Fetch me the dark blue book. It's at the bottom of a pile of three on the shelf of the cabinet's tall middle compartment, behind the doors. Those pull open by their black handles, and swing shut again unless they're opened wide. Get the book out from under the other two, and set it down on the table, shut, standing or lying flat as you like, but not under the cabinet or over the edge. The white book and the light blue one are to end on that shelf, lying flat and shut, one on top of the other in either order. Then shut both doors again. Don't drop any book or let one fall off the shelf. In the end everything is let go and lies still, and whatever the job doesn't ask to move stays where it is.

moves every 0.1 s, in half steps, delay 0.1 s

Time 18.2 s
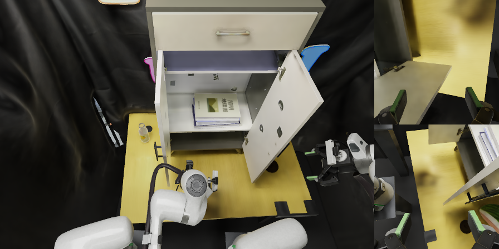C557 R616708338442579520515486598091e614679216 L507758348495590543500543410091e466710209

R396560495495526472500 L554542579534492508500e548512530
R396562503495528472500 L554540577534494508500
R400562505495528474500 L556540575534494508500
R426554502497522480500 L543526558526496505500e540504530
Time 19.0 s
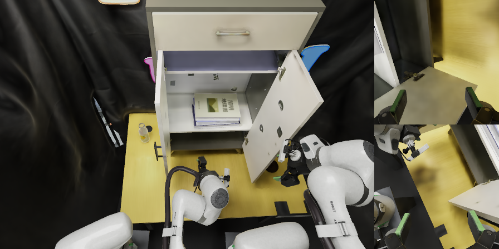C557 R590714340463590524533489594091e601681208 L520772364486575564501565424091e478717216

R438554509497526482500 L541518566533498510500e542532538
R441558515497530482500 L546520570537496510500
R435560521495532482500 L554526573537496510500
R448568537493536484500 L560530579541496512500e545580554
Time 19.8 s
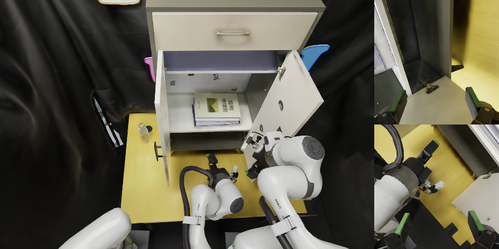C557 R570723350480594528558489581091e593672212 L532785380474553580500583445091e489732229

R502574570492538496500 L555518565535502510500e525564559
R506574572492538496500 L542506546524502507500
R508572574492540496500 L534496528516504503500
R512564567494538496500 L527486515510506501500
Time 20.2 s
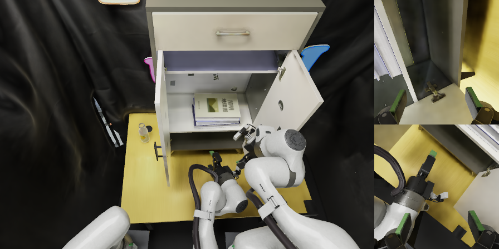C557 R566730361483594528572492569091e590660223 L537790388470541586497590456091e493741236

R512564571494538496500 L522482507508506502500e512462507
R510564576494540496500 L518480505506506502500e514452505
R512560569494538496500 L518484503504506500500
R510562572494538498500 L514492501498506498500
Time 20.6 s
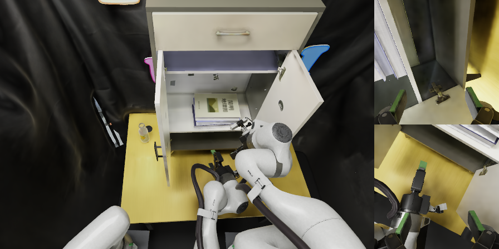C557 R564736372487595530584495554091e585651236 L539789390470536588495592461091e493740238

R508564576494540498500 L508496500e516436509
R510560568494536498500 Le515436509
R510562572494536498500 L496504496
R508562574494538498500 L494502494
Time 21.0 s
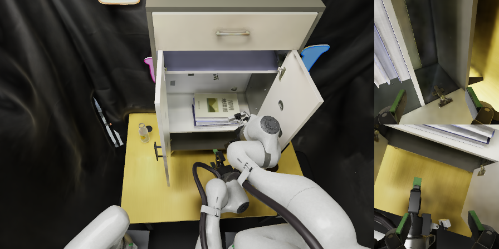C557 R562743383490595530593498538091e580644252 L541788390472536589494592461091e495734239

R510558568494536498500 L494500496
R510562572496534498500 L494500498e504470504
R510564574498532498500 Le504472506
R512562573498530498500
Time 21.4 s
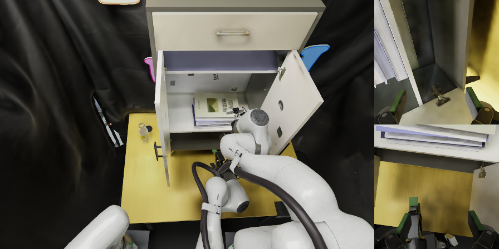C557 R560749394493595529598501521091e576641268 L540788390472538588495591459091e496728240

R512564575502524496500
R512566577504520496500 L502496504
R512562567504516496500 L502496504e505478510
R511564565506510496500 Le505476510
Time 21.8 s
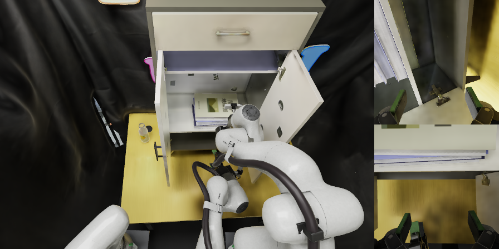C557 R558756406495595531600503508091e574642283 L540788389472538588495591460091e497726240

R511560561508506494500
R511554558510504493500
R512546541508502494500
R514538533508500496500
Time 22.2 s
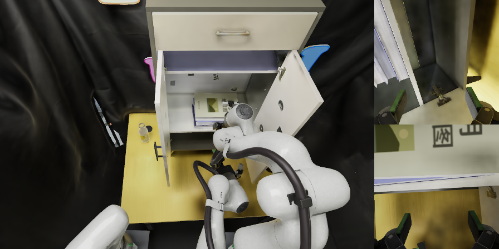C557 R556764416497594535600502503091e574644296 L540788390472537588495591460091e497723241

R515532525506498496500 Le502484506
R517526519506498494500 Le502482508
R519524513506498494500
R518522509506498494500
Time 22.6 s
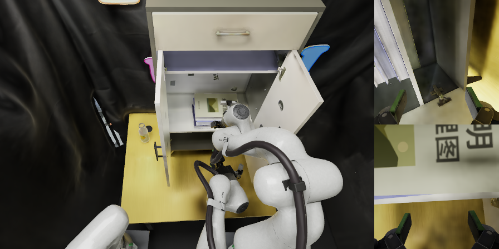C557 R555768422497593537600503503091e574647303 L540788390472537589494592460091e498722242

R520520507504498496500
R520520505504498496500
R520518505504498494500
R520516501504498494500 Le502488504
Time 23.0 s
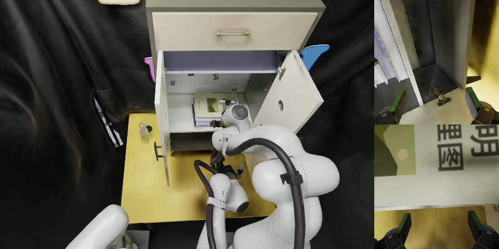C557 R554770425497592539600503502091e574648306 L540788390472538588495591460091e498720242

R520514495502496494500 Le502488504
R520510491502496494500
R519508487502496494500
R519506487502496494500
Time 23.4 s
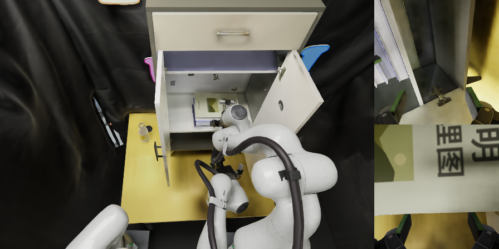C557 R554771426497592540600502502091e574649308 L540788390472537589495592460091e498719243

R519506485
R517506485
R511504483
R507502486
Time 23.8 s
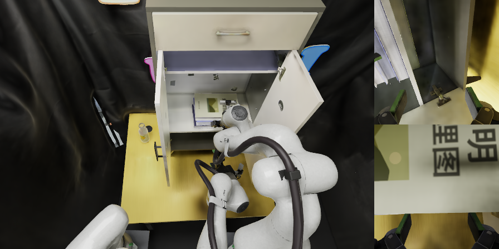C557 R556771426498591540600500504091e574649308 L540788390472537588495591460091e498718243

R503498490
R502494494
R502492496
R502492496
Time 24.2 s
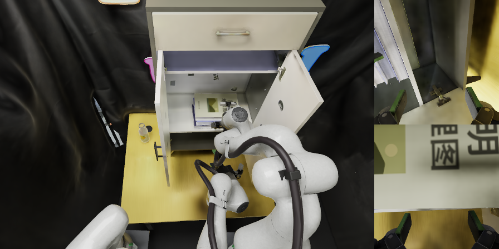C557 R557772425498592540600500504091e574649308 L540788390472537588495591460091e498718243

R502494498
hold
hold
hold
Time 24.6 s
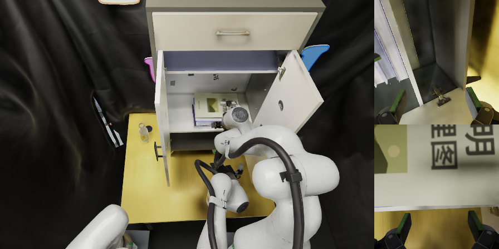C557 R557771425499591541600500504091e574648307 L540788390472537588495591460091e498718243

hold
R501504510
R499504520
R499504528500500500500
R498506538
R496510544502500500500
R497512550
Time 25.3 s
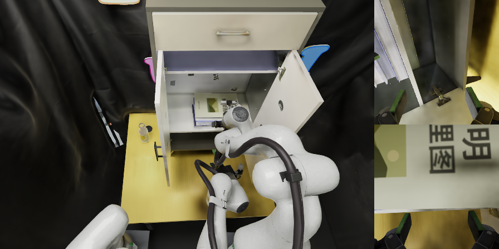C557 R557770426499591542600500504091e574648308 L540788390472537588495591460091e498718243

R495514558
R494514568
R494514580
R493510596
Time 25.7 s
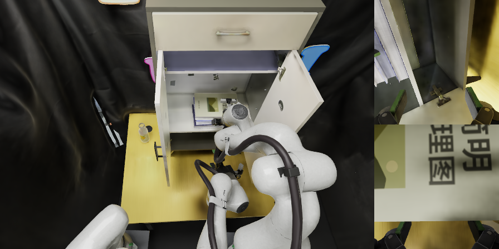C557 R557771430499591542600500503091e574650311 L540788390472537588495591460091e498718243

R492510609
R492510615
R492506609
R491502599
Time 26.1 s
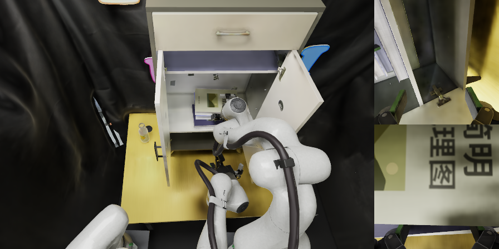C557 R557771439500591541600499503091e574653316 L540788390472537588495591460091e498718243

R491496589
R490490581
R490486577
R488486573
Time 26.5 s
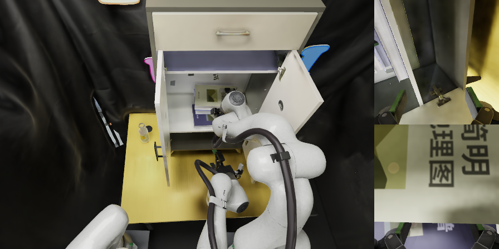C557 R557769447500591542600499502091e574656321 L540788390472537588495591460091e498718243

R489494553
R488500535498496504500
R487504511498496504500
R488506501500496504500
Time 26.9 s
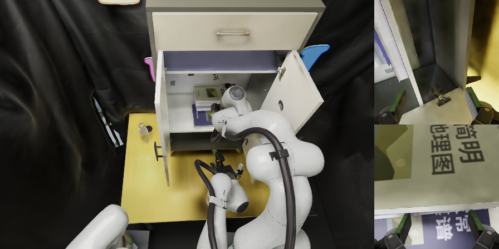C557 R558766451501591542600498502091e574657322 L540788390472537588495591460091e498718243

R487506491500496504500
R487506491500494504500
R487506483500496504500
R489504481
R491502476
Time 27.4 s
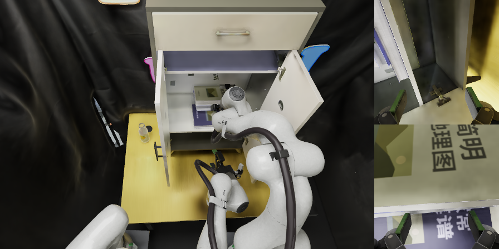C557 R557767450500591542600499502091e574657322 L540788390472537588495591460091e498718243

R491500474
R491500474
R493500476
R491500482
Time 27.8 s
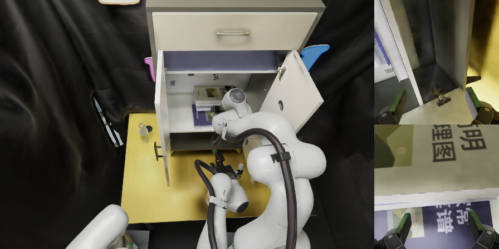C557 R557767447500591542600499502091e574655320 L540788390472537588495591460091e498718243

R491500488
R492502494
R492502496
R492502498
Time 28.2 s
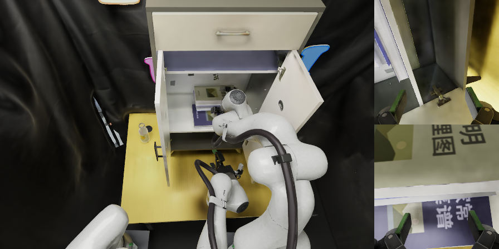C557 R557767446500591542600499502091e574655319 L540788390472537588495591460091e498718243

R492502498
R494500498
hold
hold
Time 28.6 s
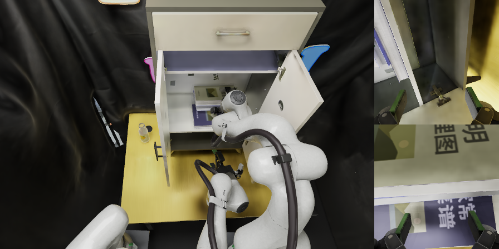C557 R556767446499591542600500503091e574655319 L540788390472537588495591460091e498718243

hold
hold
hold
hold
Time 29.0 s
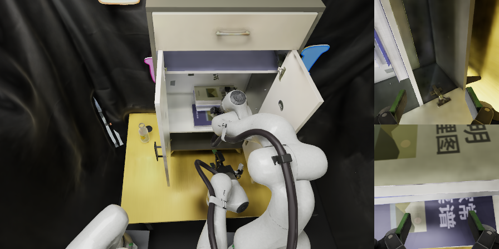C557 R556767445498591542600500503091e574655319 L540788390472537588495591460091e498718243

R500514504
R500528506
R499538512
R499548518
R500542530 L505488528510504495500
R502532540 L511478556520508491500
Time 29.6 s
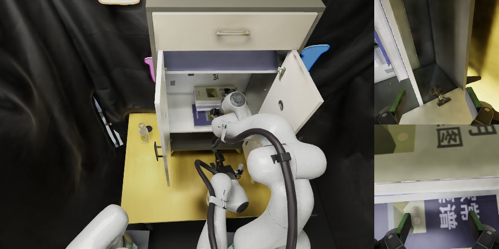C557 R556769445498591542600501504091e574655320 L540788390472537588495591460091e498718243

R502518540 L511480554518508493500e509534520
R502510546 L512478569524510493500e514548529
R502508548 L516476579526510491500
R502510544 L518480571522510491500
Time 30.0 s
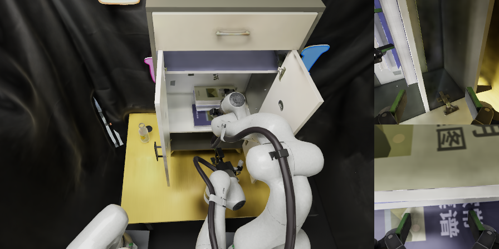C557 R556772448497591542600501503091e574657323 L542784397478530593497595469091e499724245

R502512544 L520480581524510493500
R502514546 L523482587524510493500
R504514540 L524486577522510493500e513552553
R502506548 L520492583518508495500e516540567
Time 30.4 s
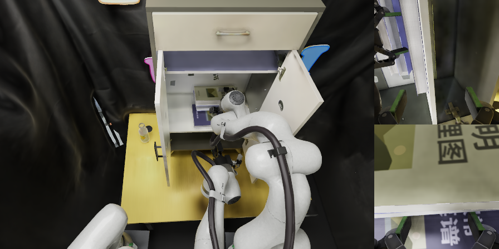C557 R555772450497590543600501504091e574658324 L542780406483522596501598478091e500730249

R501500554 L519498589512506495500
R501484556 L515500597506504496500
R501468560 L511504604
R499468558 L510506580
